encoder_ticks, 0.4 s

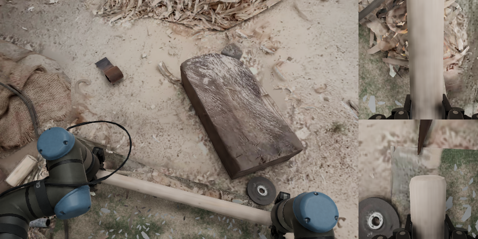R joints -73 -66 -142 -62 88 108, 306 -285 115, 0 -5 -100, -100 1 0, 38. L joints -56 -71 -143 -60 87 -55, 308 262 87, 0 -6 -100, 100 -1 0, 36. Camera 188 -30 1001, 37 9 -92, 25 -97 0
1221,1294,436,1345,3051,3274,38,1413,1244,422,1369,3036,1419,36

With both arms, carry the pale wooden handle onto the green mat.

1204,1284,395,1401,3069,3257,0,1410,1257,393,1394,3050,1410,0
